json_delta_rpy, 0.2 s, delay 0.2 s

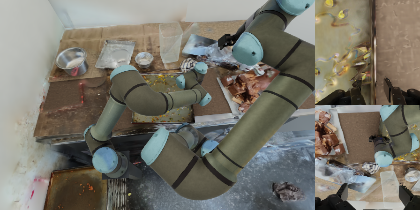R 369 -335 848, 47 -1 -88, 1 100 -1, 88. L 454 -273 316, 0 0 -100, -6 -100 0, 40. Camera -133 1 1321, 46 -1 -89, -6 -100 -2

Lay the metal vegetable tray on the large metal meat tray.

{"left": {"rotation": {"roll": 0.0, "pitch": 0.0, "yaw": -0.2}, "grip": 0.00}}
